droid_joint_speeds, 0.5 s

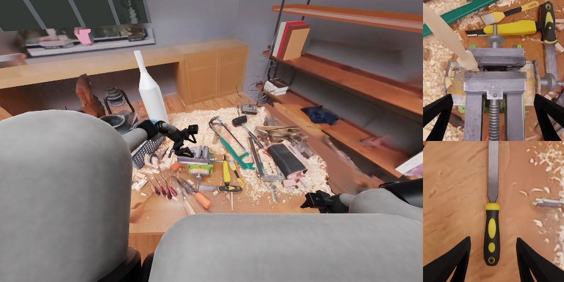R joints 26 128 -19 -130 22 -22 -18, 249 -290 100, 2 51 -86, 100 -3 0, 49. L joints -28 40 -33 -80 0 -1 -71, 537 150 133, -3 -63 -78, -100 6 0, 89. Torso joints 709. Base. Camera 64 61 677, 69 0 -72, 0 -100 0

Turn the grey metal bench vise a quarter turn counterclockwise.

[0.00, 0.00, 0.00, 0.00, 0.00, 0.00, 0.00, 0.44, 0.02, -0.06, 0.00, 0.06, -0.05, -0.03, 0.02, 0.01, 0.000, 0.000, 0.000, 0.000]
